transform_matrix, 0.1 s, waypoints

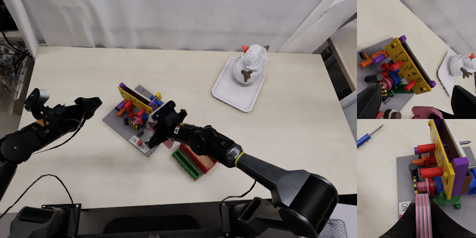R 281 3 189, 47 57 -68, 72 -69 -8, 12. L 282 184 288, 71 -43 -55, 13 -69 71, 70. Camera -3 0 859, 41 -11 -91, -2 -99 11
right matrix: 0.514 0.718 0.469 0.281 0.450 -0.691 0.566 0.003 0.731 -0.080 -0.678 0.189; gripper: 0.012
left matrix: 0.688 0.126 0.715 0.282 0.578 -0.691 -0.434 0.184 0.440 0.711 -0.548 0.288; gripper: 0.070

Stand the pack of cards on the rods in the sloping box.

right matrix: 0.519 0.702 0.487 0.311 0.446 -0.709 0.546 0.037 0.729 -0.066 -0.681 0.227; gripper: 0.000
left matrix: 0.675 0.126 0.727 0.281 0.587 -0.689 -0.426 0.184 0.447 0.714 -0.539 0.288
